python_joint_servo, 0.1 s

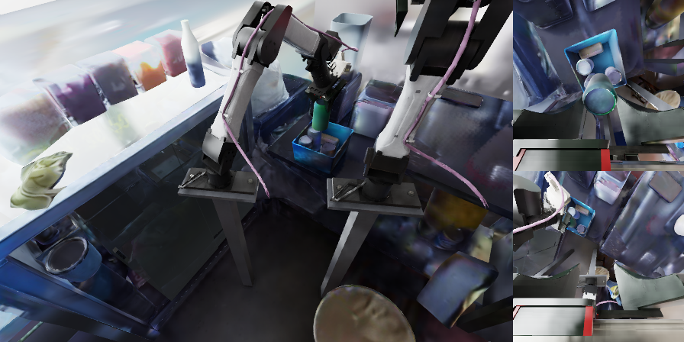R joints -12 85 111 -87 -5 -10, 274 -259 586, 49 -2 -87, -1 -100 1, 70. L joints -34 128 95 -30 7 8, 402 -87 286, 31 -35 -88, -70 -71 4, 63. Camera -423 -3 818, 65 16 -74, 16 -98 -7
right.servo_j([-0.206, 1.479, 1.934, -1.520, -0.086, -0.175])
right.gripper.move(0.070)
left.servo_j([-0.599, 2.228, 1.651, -0.518, 0.117, 0.135])
left.gripper.move(0.063)

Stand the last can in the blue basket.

left.servo_j([-0.617, 2.270, 1.749, -0.500, 0.148, 0.178])
left.gripper.move(0.021)
